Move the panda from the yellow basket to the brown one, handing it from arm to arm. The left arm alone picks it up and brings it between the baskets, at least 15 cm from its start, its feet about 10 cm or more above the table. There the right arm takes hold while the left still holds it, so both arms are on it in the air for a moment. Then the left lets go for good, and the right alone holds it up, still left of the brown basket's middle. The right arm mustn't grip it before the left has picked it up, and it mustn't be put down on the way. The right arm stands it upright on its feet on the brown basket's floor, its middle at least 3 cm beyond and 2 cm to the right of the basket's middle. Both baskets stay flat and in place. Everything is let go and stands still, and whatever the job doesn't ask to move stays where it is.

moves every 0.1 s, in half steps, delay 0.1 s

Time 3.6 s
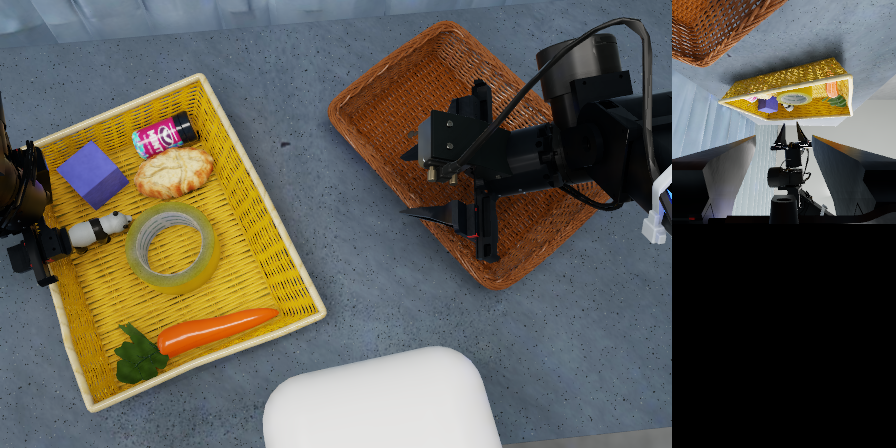C571 R517655314420560504498504400056 L421680312497599510538510408049

R490510499492490498500 L499526496488492491500
R490512499492490498500 L502526494488492491500
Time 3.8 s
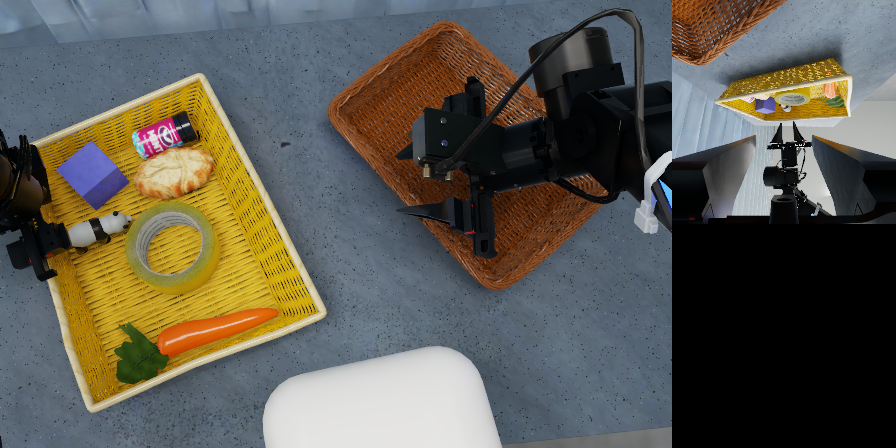C571 R516655314420560502500504400056 L420680312500600509541508409049

R491512495494492498500 L502522492489494493500
R494510492494494500500 L501518488491498495500
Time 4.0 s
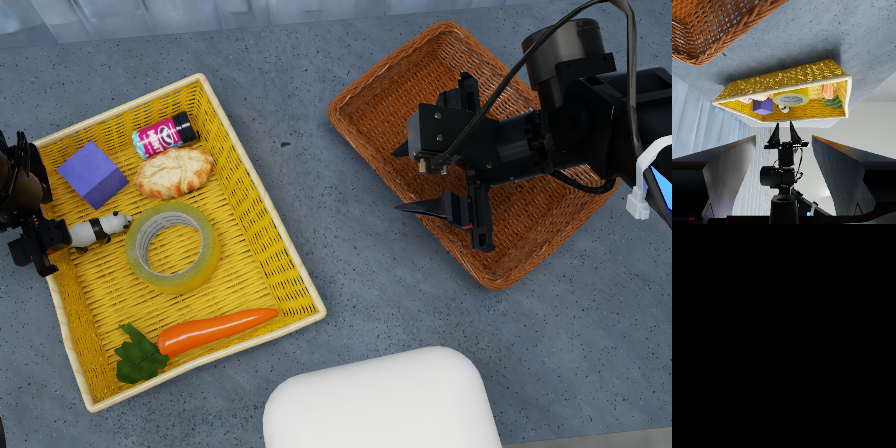C571 R515656315421561499503503400056 L420682313503600507544505410049

R498508493 L502516486492500498500
R498508493 L501516488492500498500
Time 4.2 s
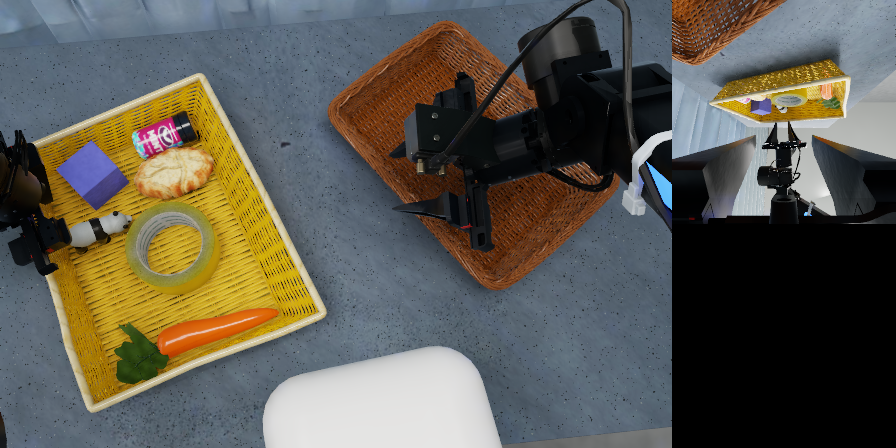C571 R515656315421561498504502400056 L420682313504600507544504410049

R497506495 L501516488492500498500
R497506495 L501514488492500500500
